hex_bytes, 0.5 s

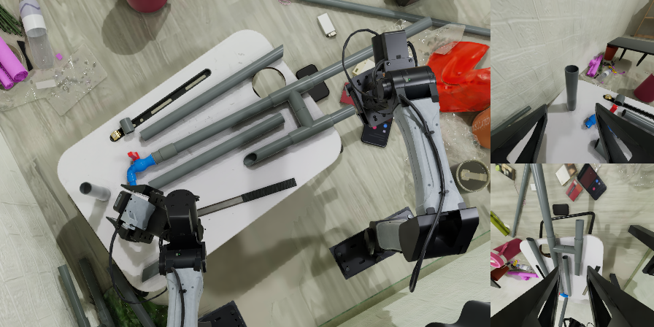R 235 1105 282, -20 97 13, 44 21 -88, 40. L -257 1148 74, -86 35 37, 39 -2 92, 70. Camera 1285, 0 99 14, 100 0 0

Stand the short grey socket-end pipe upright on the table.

done
